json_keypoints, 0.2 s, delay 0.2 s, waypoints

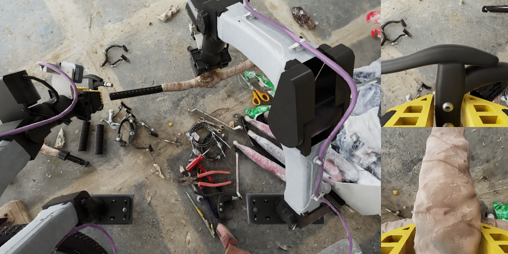R 420 -54 252, 9 3 -99, 32 -95 0, 46. L 314 267 307, 69 -32 -65, -29 -95 16, 21. Camera 84 0 799, 26 0 -97, 0 -100 0
{"right": {"points": [408.8, -57.6, 371.3, 409.7, -22.6, 251.9, 430.7, -84.9, 251.9]}, "left": {"points": [230.8, 304.8, 385.4, 307.7, 247.6, 310.4, 319.4, 286.0, 304.1]}}

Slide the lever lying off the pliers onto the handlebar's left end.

{"right": {"points": [408.7, -57.7, 371.4, 417.0, -44.2, 252.0, 423.4, -63.3, 252.0]}, "left": {"points": [252.0, 302.9, 381.3, 332.0, 249.5, 308.7, 339.1, 268.0, 305.7]}}
